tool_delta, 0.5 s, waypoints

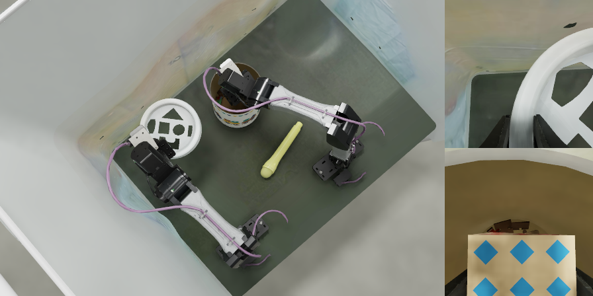R 36 1306 351, -28 88 39, 77 -4 63, 56. L -220 1147 129, -42 74 52, 78 0 63, 16. Camera 1480, 0 99 10, 100 0 0

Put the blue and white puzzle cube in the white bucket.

R503494500503501500514 L500500500500500500484
